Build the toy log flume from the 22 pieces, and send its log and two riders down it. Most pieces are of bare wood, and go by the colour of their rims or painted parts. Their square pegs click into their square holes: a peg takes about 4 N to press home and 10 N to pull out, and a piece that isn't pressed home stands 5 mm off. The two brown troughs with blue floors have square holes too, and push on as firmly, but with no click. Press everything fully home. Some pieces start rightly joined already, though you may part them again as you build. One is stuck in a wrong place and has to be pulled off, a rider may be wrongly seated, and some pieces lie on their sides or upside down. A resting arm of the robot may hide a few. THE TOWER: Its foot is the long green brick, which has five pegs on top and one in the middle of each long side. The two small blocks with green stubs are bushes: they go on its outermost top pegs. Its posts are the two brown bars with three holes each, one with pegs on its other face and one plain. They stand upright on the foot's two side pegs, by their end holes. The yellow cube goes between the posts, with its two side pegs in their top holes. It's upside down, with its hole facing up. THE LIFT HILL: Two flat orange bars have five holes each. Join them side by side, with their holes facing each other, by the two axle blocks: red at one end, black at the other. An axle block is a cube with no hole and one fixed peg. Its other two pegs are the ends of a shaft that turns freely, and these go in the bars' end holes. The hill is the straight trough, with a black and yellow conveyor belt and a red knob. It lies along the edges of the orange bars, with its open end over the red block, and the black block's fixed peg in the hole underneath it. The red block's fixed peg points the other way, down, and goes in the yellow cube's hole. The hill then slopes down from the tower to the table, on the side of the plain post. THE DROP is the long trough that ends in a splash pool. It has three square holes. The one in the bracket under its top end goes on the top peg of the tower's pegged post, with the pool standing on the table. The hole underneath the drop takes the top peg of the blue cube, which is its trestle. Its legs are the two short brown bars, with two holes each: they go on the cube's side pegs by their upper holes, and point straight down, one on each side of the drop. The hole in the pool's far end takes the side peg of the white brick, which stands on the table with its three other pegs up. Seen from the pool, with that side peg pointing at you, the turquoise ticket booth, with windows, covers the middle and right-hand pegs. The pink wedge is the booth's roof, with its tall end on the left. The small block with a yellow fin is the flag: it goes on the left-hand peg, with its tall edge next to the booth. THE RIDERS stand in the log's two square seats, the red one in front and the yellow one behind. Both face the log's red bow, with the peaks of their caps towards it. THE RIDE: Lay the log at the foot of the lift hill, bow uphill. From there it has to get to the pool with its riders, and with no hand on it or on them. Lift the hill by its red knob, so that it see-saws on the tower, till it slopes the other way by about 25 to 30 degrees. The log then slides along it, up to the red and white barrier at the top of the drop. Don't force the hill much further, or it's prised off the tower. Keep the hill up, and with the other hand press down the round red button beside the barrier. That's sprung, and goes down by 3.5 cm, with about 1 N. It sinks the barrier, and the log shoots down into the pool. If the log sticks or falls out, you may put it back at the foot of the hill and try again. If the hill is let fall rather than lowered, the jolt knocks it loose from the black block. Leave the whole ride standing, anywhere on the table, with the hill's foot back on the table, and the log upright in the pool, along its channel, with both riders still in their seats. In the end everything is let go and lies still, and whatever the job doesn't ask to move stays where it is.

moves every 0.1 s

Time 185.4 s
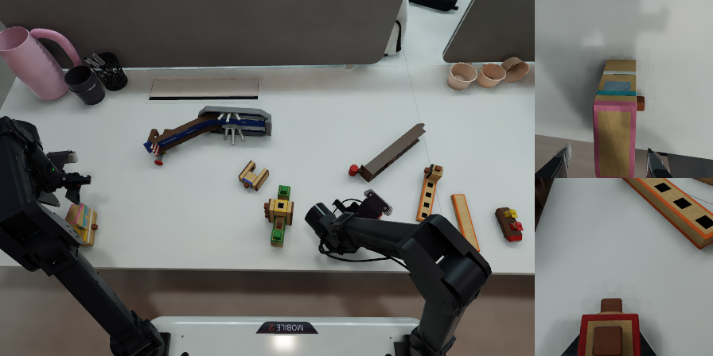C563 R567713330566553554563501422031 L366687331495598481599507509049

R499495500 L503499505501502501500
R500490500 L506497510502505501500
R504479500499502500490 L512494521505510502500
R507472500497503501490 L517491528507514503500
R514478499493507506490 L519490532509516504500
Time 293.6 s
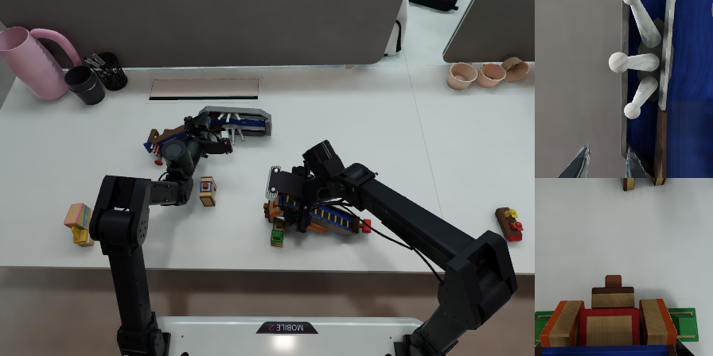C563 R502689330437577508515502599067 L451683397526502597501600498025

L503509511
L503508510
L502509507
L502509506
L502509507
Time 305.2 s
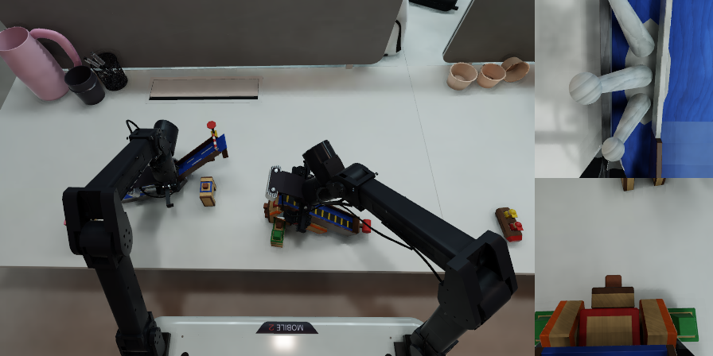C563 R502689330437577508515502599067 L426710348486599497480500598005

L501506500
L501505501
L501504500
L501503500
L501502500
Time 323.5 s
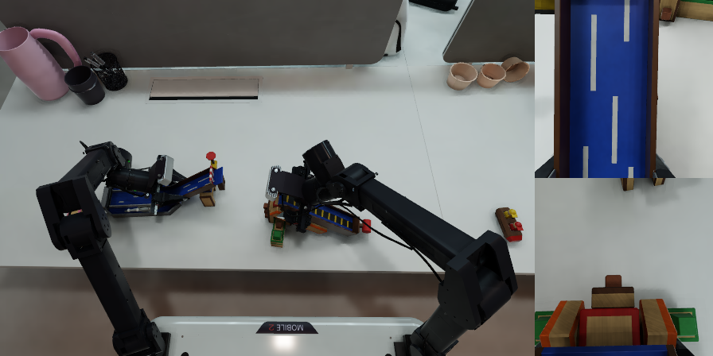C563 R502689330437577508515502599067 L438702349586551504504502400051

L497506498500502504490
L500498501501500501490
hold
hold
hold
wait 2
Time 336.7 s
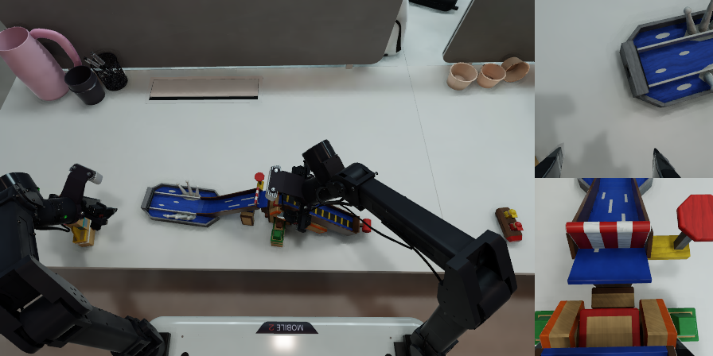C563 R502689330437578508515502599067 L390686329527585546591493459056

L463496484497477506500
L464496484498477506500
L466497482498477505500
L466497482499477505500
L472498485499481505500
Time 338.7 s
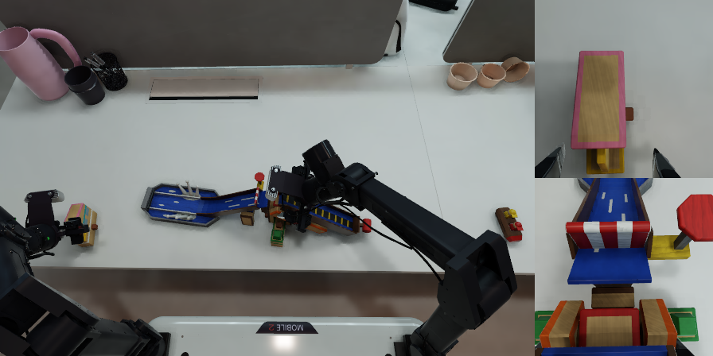C563 R502689330437578508515502599067 L369692317495587550600500509056

L493507503499498502500
L494505502499498503500
L494503501499498503500
L494502500499497503500
L494501500499498503500
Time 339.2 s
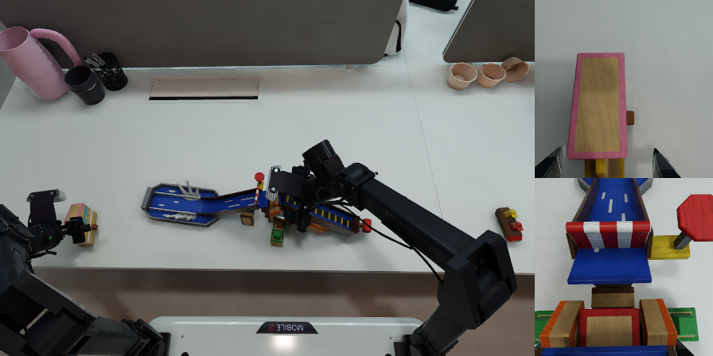C563 R502689330437578508515502599067 L369694318495587550600500510056

L494501500499498503500
L494501500499498503500
L495501500
L497501499
hold
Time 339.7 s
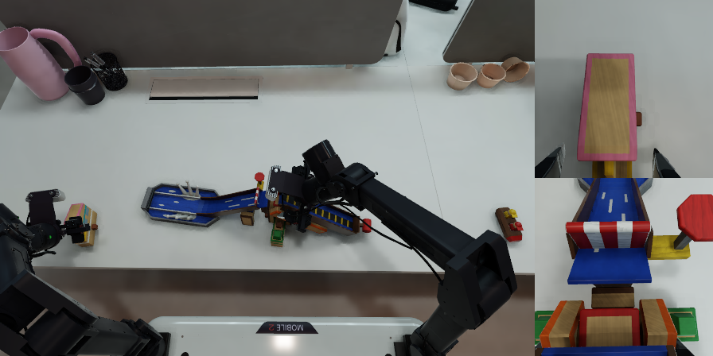C563 R502689330437578508515502599067 L368694318492587549599502511056

hold
hold
L500502501
L500504502
L500507504
L500509506
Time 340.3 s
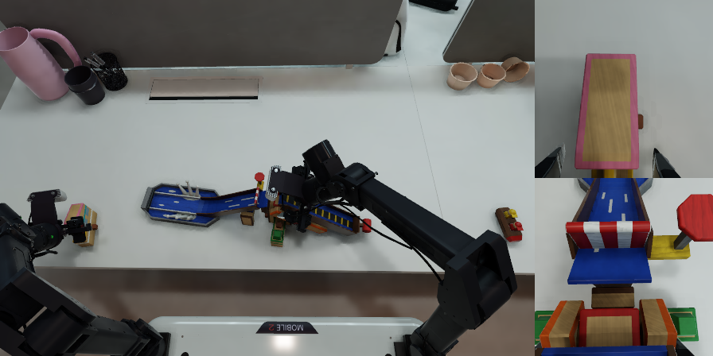C563 R502689330437578508515502599067 L368696318492587549599503512056

L500510507
L500510507
L499509507
L499508506
L499506504
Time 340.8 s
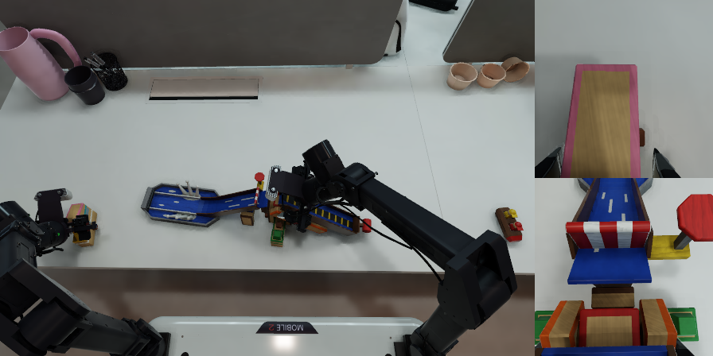C563 R502689330437578508515502599067 L368700321492587549599502512056

L499505504
L499506504
L500507504
L500504503
L500503503
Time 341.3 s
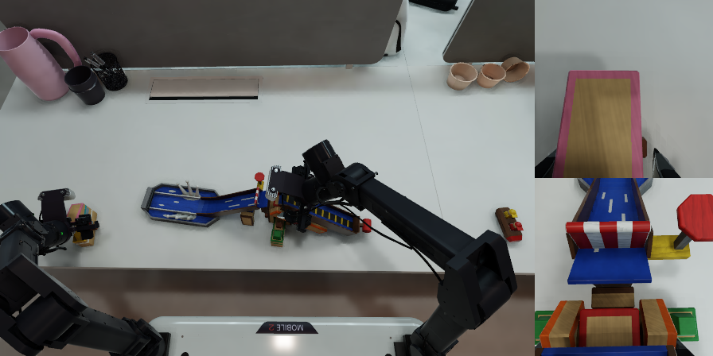C563 R502689330437578508515502599067 L368703322492587549599502512056

L500503503
L500503503
hold
L500500501500499500460
L500500500500499500460
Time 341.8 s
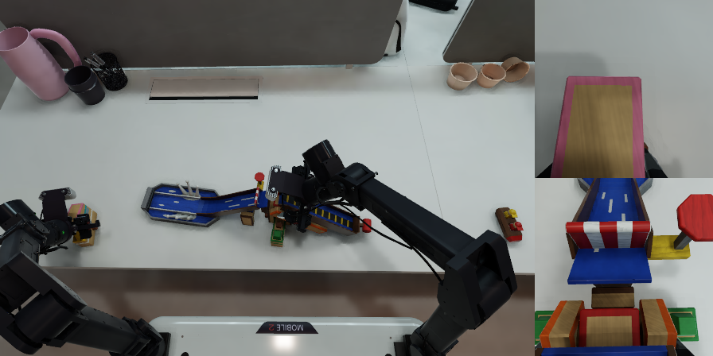C563 R502689330437578508515502599067 L367704323492587549599503512037

L500500500500500500460
L500500500500500500470
L500500500500500500470
L500500500500500500470
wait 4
L500495500
L499491500
L502481503500501500490
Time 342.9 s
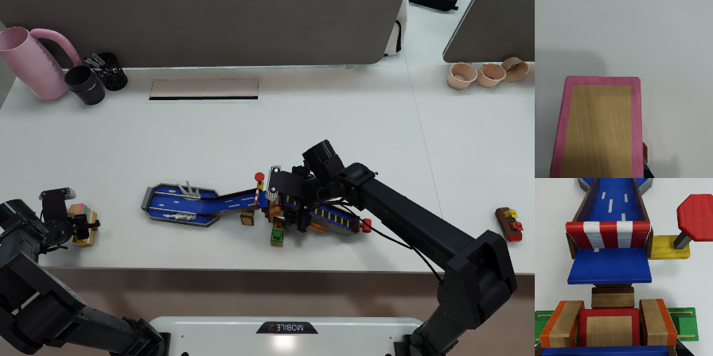C563 R502689330437578508515502599067 L368703323492588548599502513031

L505471508501502500490
L514474518501506501490
L522484524500508500490
L526494526500509500490
L527497527500509499490
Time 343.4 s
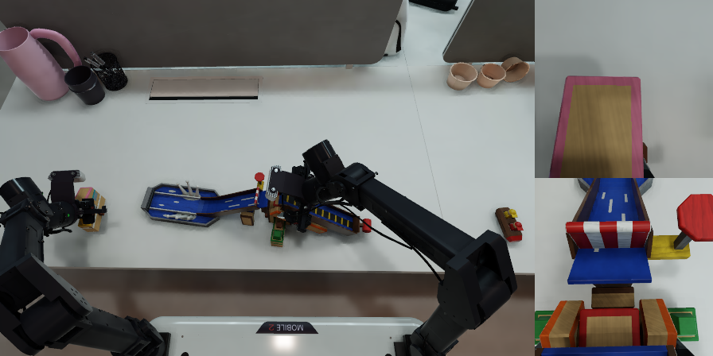C563 R502689330437578508515502599067 L376696332497588548600503501031

L525499525500508500490
L524499524501507500490
L519500518501505500490
L513499515501504500490
L509498512502503501490
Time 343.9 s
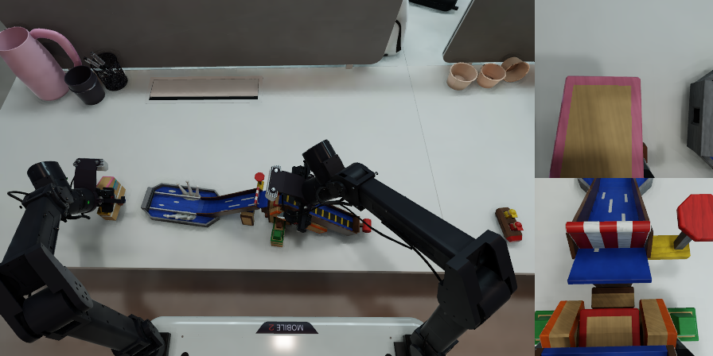C563 R502689330437578508515502599067 L386697340503588547600502491031

L509498511502503501490
L509499510
L509500509501502500490
L509501508501503500490
L509501508
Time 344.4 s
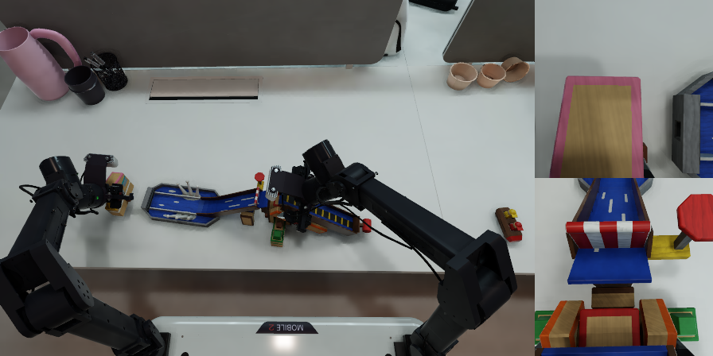C563 R502689330437578508515502599067 L390698343504588548599502487031

L510501508501502500490
L510503507501502500490
L508505505
L506505504
L504504504
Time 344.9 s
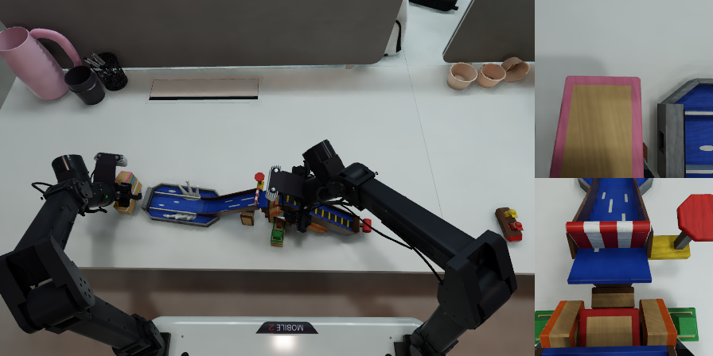C563 R502689330437578508515502599067 L395700345506588547599502484031

L503503503
L503504502
L503504502
L503503502
L502501502
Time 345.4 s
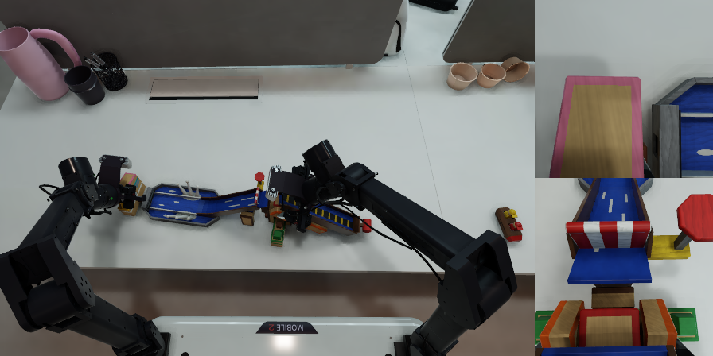C563 R502689330437578508515502599067 L397703345506588547599502484031

L500500502
L500499503
L499498503
L499498502
L500498502
L500498502
L500498502
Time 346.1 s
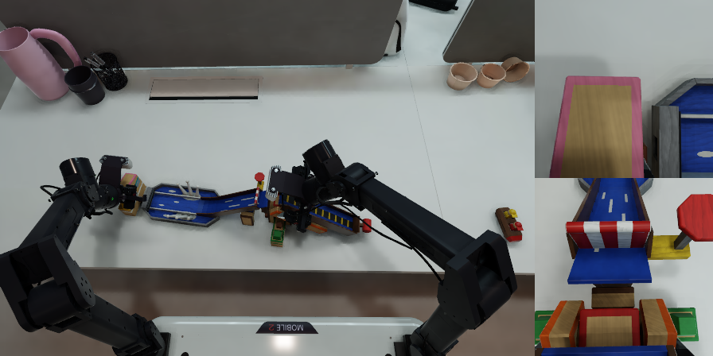C563 R502689330437578508515502599067 L397703345506588548599502484031

L500499502
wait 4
L500500500
L501502501
L503503501
L505503501
L505503499500501499490
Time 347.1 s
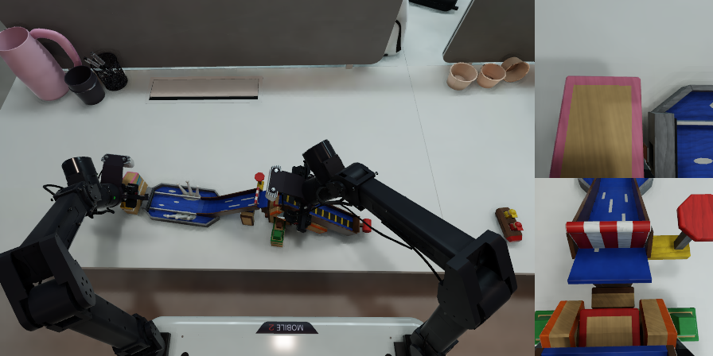C563 R502689330437578508515502599067 L398703346506587549599503484031

L505503498
L505502497
L506501498
L505500498
L504500498
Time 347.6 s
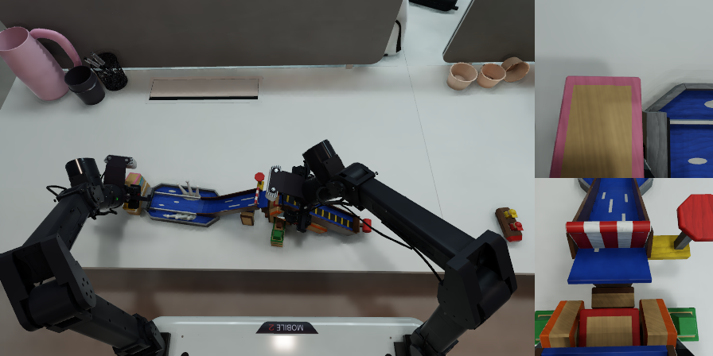C563 R502689330437578508515502599067 L399704346506587549599502483031

L503500498
L502500498
L502500498
L502500498
L502500499
hold
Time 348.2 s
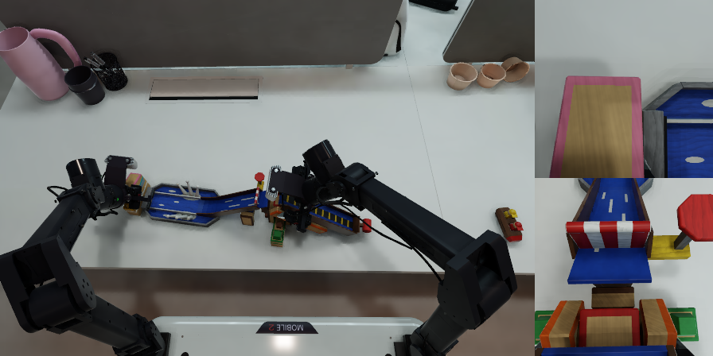C563 R502689330437578508515502599067 L400704345506587549599502483031

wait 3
R500501500 L503501499
R499501499 L506501498499501498490
R499501499 L507502498499502497490
R499502499 L510502497498502496490
R498503499500499500490 L513503496498502495490
R498503498 L516503494498502495490
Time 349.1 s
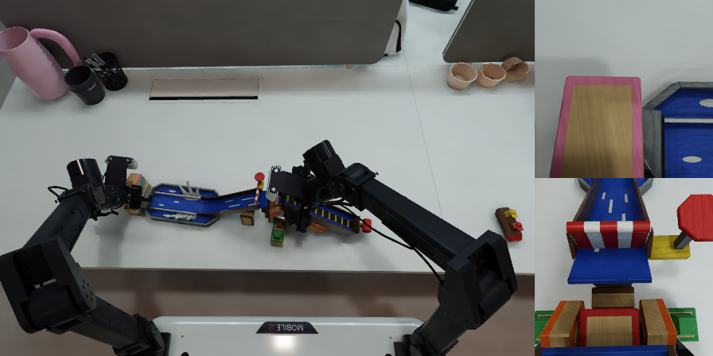C563 R502689330437577508515502599067 L400704345507587549599502484031

R497504498 L520504493497504493490
R496505497499499500490 L522505493497504492490
R495506496498498500490 L524505492497505490490
R494507496 L529506491496506489490
R495507496 L529506491496507489490
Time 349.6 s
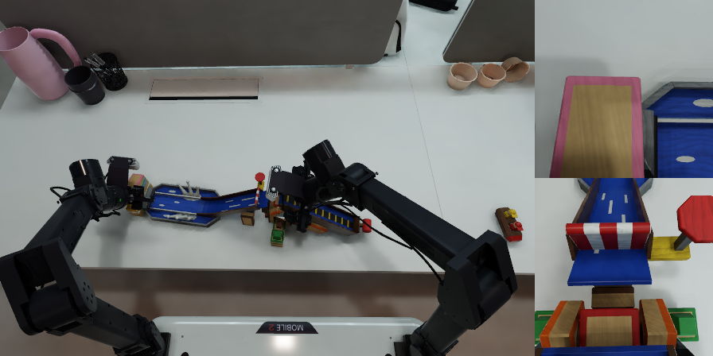C563 R502689330437577508515502599067 L401704345507587549599501484031

R495507496 L528505491496507489490
R495507496 L528505492497507489490
R495507496 L528505492497506488490
R496505497 L521504494497505491490
R497504498499499500490 L515503496498504493490
R498503498 L511503497499503495490
R498503498 L511503496498503495490
R498502498 L508502497499503496490
R499502499 L505502498499502497490
R499501499500500500490 L503501499499501498490
R500500499 L500501500499500499490
R500500500 L497500500500500500490
R500500500 L496500501
L497500501
L498500502
L498500502
L498500501
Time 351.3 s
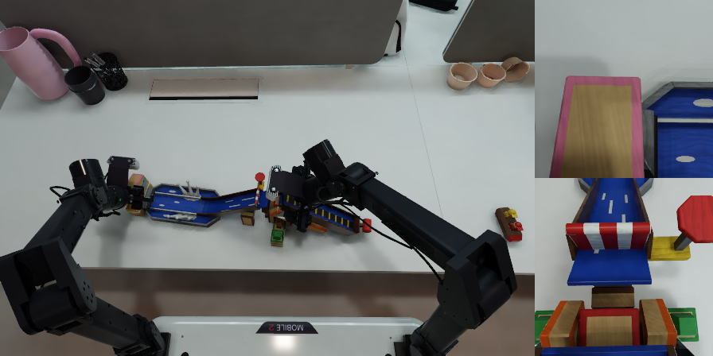C563 R502689330437577508515502599067 L401704345507587548599501484031

L498500501
L498500501
hold
hold
hold
hold
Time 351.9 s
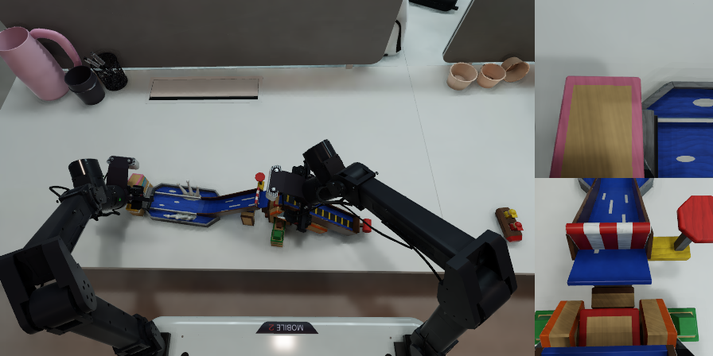C563 R502689330437577508515502599067 L401704345508587548599500484031

R500500500500500500519 L499500500500500501519
R500500500500500500519 L500500499500500500519
R500500500500500500516 L500500500500499500517
hold
R505496501 L500493496
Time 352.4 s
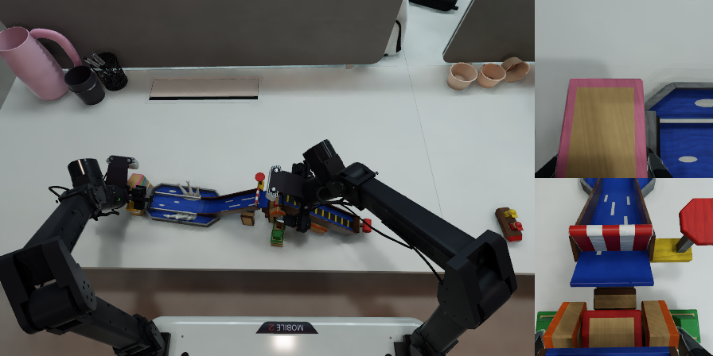C563 R502689330437577507515503599084 L401703345507587549599501483049

R508492501 L498486492
R514483499 L497478487
R519478497 L498475483
R520469494499499499477 L501475481
R520464493499499499477 L502475480
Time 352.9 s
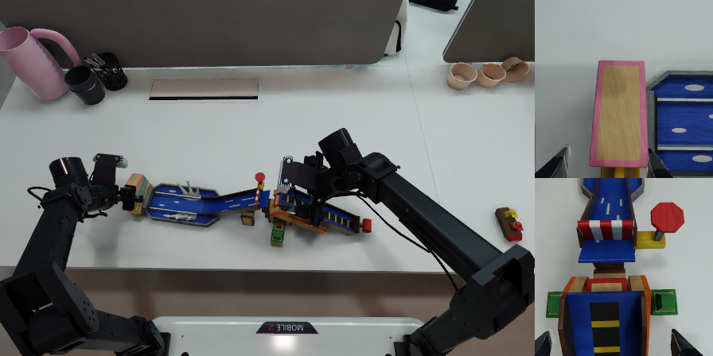C563 R509678330437577509515501599070 L399692340506586550599502484049

R520474499495506498487 L503479482498500498500
R520487507491513498500 L503483483
R521500512488518498500 L503492489
R522506515487520497500 L503498494
R523509515487521497500 L503501497
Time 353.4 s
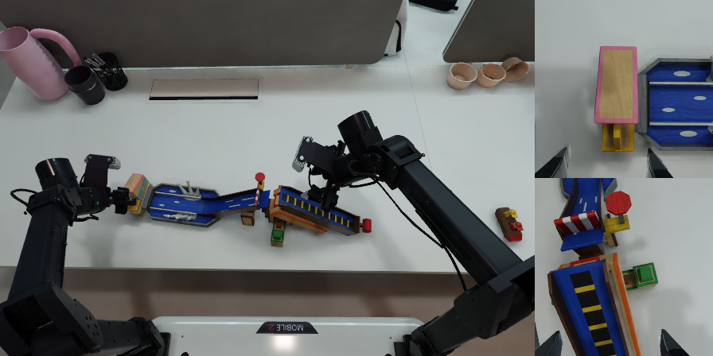C563 R518671334439579513536512593063 L399686336507587549599502483049

R523509515488521497500 L503501497
R523509514488521498500 L503501498
R523509514489521498500 L503501498
R524510513489521499500 L502500498
R524509513489521499500 L502500499
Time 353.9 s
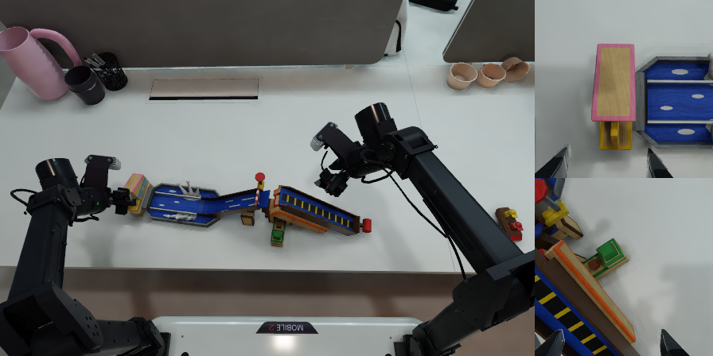C563 R528673340445581519562525574063 L399686335507587548599501483049

R525509512488521499500
R525510512488521498500
R525510511489521499500
R525510510489521499500
R526510509489522499500
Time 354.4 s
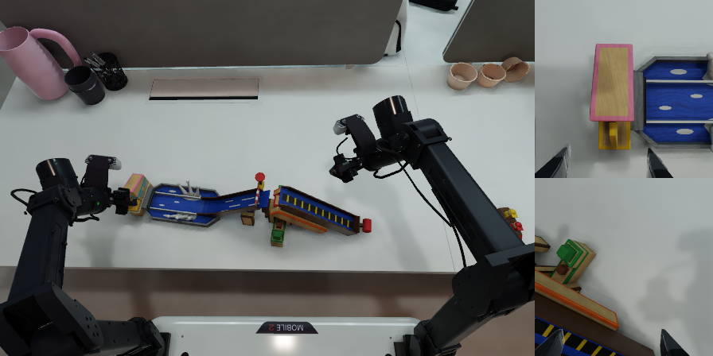C563 R539676346451584523582535546063 L399686335507587548599501483049

R526510509489522499500
R526510508490522500500
R527510508490521500500
R527510507490521500500
R527510506490522499500
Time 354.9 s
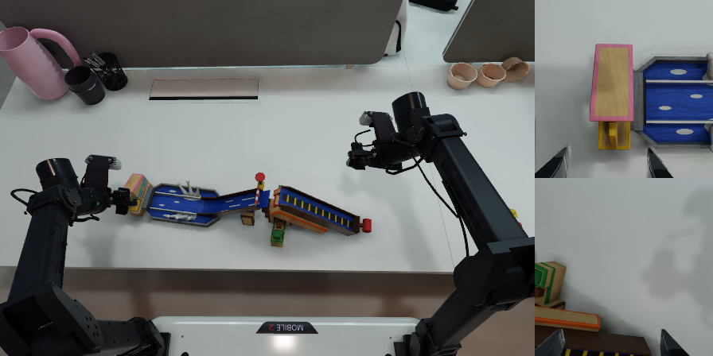C563 R550678349457587525590540516063 L399686335507587548599501483049

R527509505490522500500
R528509505490522500500
R528510504490522500500
R528510504491522500500
R528509503491522500500
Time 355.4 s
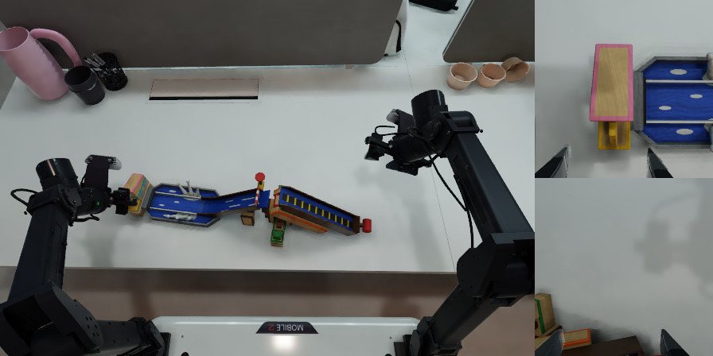C563 R563681352465590528588541477063 L399686335507587548599501483049

R528509502491522500500
R528509501491522500500
R528509501491522500500
R519507500494514500500
R517507499494513500500
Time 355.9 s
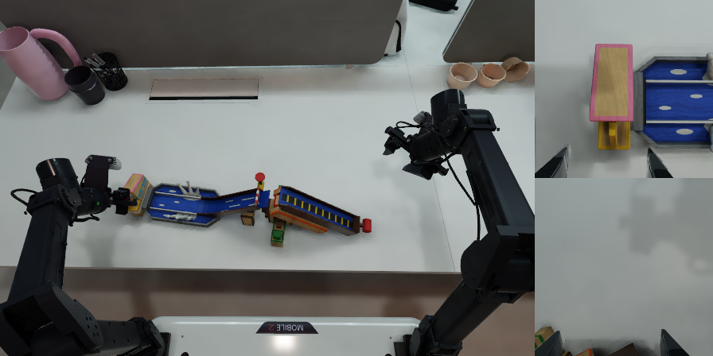C563 R573682353472592528577540449063 L399686335507587548599501483049

R516507498494513500500
R518508498494514500500
R513507498495509499500
R511506498496508499500
R510506498496507499500
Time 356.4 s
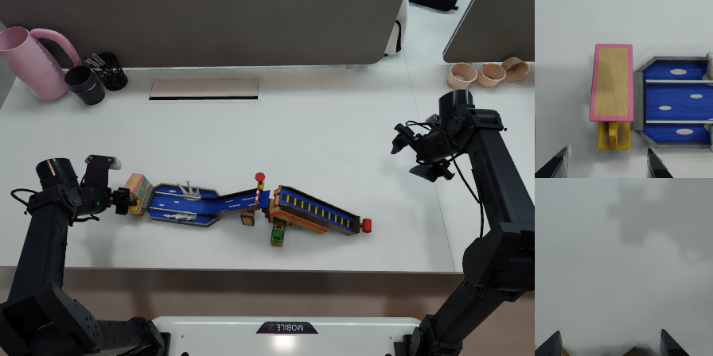C563 R578683353474592528568538437063 L399686335507587548599501483049

R511506498496508499500
R511506498496508499500
R511506498496508499500
R511506498495507499500
R509506498496505499500
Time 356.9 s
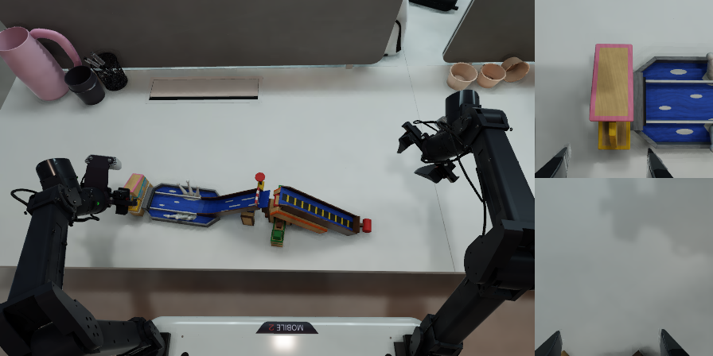C563 R581684353476593528560537429063 L399686335507587548599501483049

R506505497497503499500
R504505497498502498500
R503505497498501498500
R503504498
R503503499
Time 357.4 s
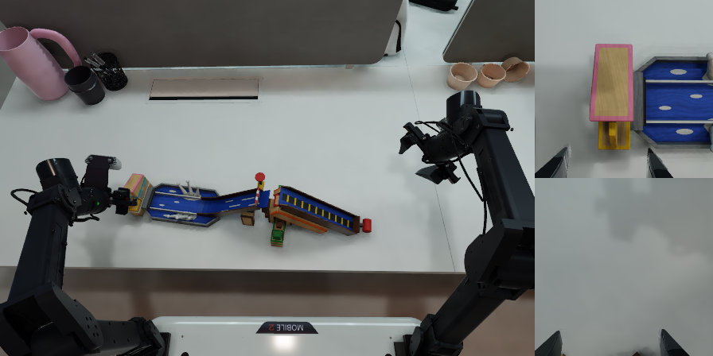C563 R582685352477594527559535428063 L399686335507587548599501483049

R502502499
R501502499
R500502499
hold
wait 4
R510502499497508501500
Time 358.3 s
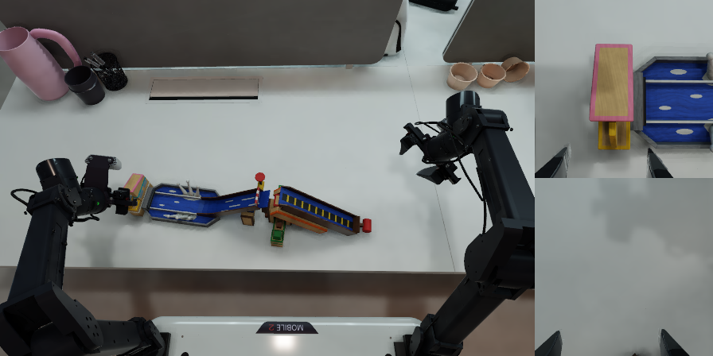C563 R583685352479594526559534426063 L399686335507587548599501483049

R520503498495516502500
R526504497495521502500
R527503497495522502500
R525503497495522502500
R525504496495522502500
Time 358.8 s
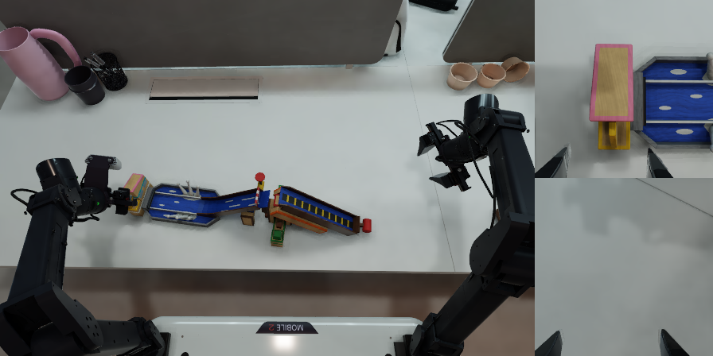C563 R594687351483596524532528409063 L399686335507587548599501483049

R525503496495522501500
R526503495495522501500
R526503494495522502500
R526503493495522502500
R526503492496522501500
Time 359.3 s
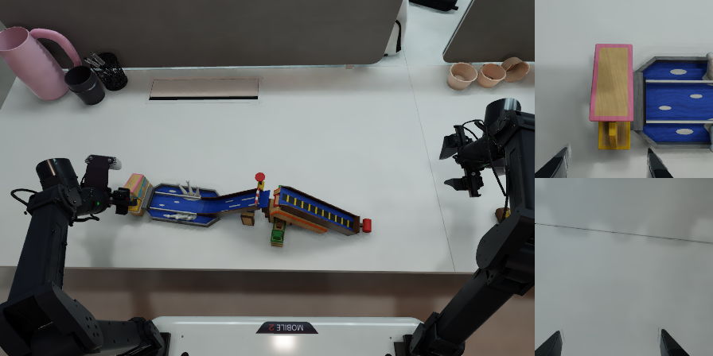C563 R605689348489597521498521402063 L399686335507587548599501483049

R525503492496522501500
R525503491496522501500
R525503490495522502500
R525502490495522501500
R524503489496522501500
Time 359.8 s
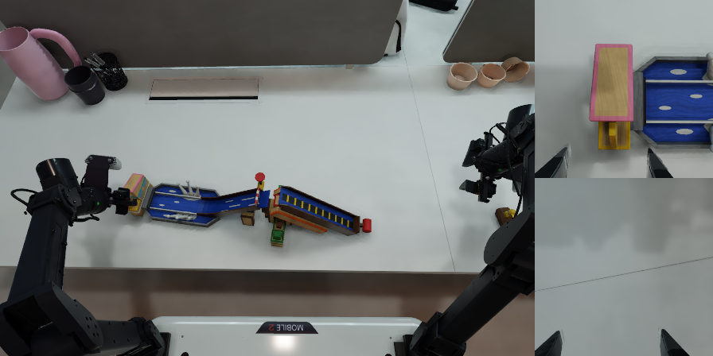C563 R617690344494598517465514407063 L399686335507587548599501483049

R523503488496522501500
R524503488496522501500
R524504487495523501500
R524503487496523501500
R523503485496523501500
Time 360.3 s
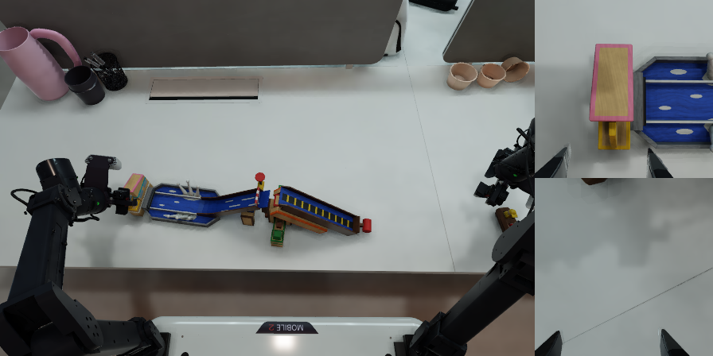C563 R627692339497599512435508424063 L399686335507587548599501483049

R523502485496522501500
R522502485496522500500
R522503484496522500500
R521503483496522500500
R521503483496523501500
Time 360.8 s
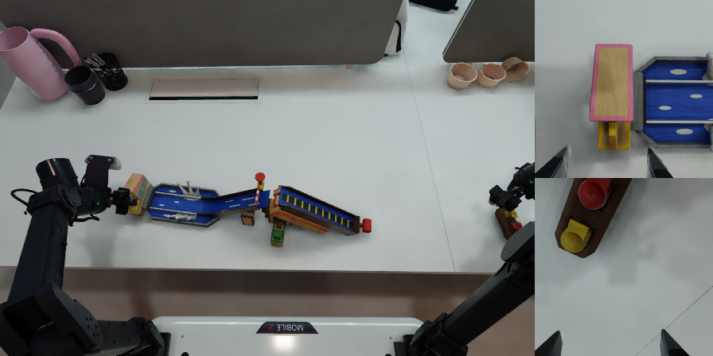C563 R638694332500600507413504450063 L399686335507587548599501483049

R518502485497519500500
R514502487497516500500
R511501489497513500500
R510502490497512500500
R510502490498511500500
